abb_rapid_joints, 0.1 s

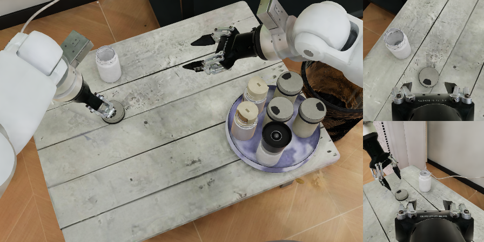R joints -14 44 -27 87 52 -34 -20, 641 -86 466, 54 62 -57, 76 -65 0, 60. L joints -39 -72 118 -59 -94 24 35, 649 127 379, 17 -29 -94, -87 -49 -1, 73. Camera 123 156 1265, 42 -18 -89, -39 -92 0
T_ROB_R: MoveAbsJ [-14.5,44.0,-27.4,87.5,52.5,-34.1,-19.6], vmax, fine, tool0;
T_ROB_R: g_MoveTo 59.8;
T_ROB_L: MoveAbsJ [-38.7,-72.3,118.3,-59.3,-93.5,23.9,35.4], vmax, fine, tool0;
T_ROB_L: g_MoveTo 73.1;

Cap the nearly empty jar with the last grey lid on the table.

T_ROB_R: MoveAbsJ [-12.3,48.0,-30.3,84.2,53.8,-33.7,-16.4], vmax, fine, tool0;
T_ROB_R: g_MoveTo 60.9;
T_ROB_L: g_MoveTo 74.0;
